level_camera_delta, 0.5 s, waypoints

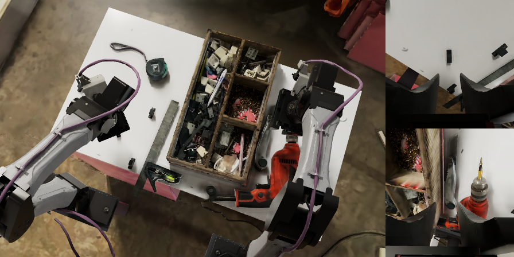R 225 1014 243, -20 96 19, 94 24 -24, 39. L -217 1042 244, -13 95 28, 92 0 39, 38. Camera 1112, 0 97 23, 100 0 0

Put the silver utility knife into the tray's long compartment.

R497495512503500501499 L499501502502500502499
